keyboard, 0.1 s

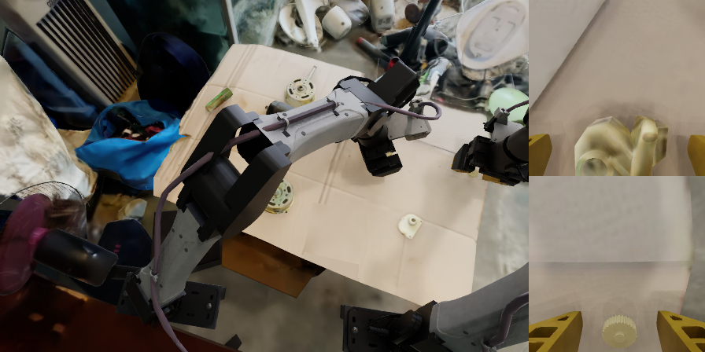R 429 586 235, 4 100 9, 92 -1 -39, 48. L 232 570 291, 49 87 8, 16 0 -99, 85. Camera 601, -6 93 37, 100 6 0

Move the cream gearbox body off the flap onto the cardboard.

R> r1 x1 L> x1
